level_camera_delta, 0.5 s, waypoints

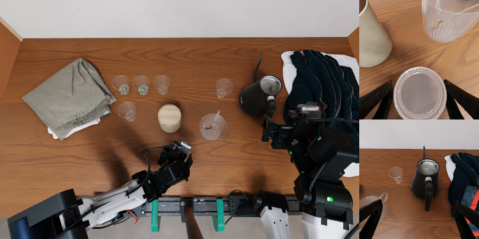R 302 537 191, 1 50 87, 100 1 -2, 95. L 12 739 133, 38 64 67, 86 1 -50, 67. Camera 786, 0 94 33, 100 0 0

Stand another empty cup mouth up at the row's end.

R500500500499500499501 L500500500499499500488
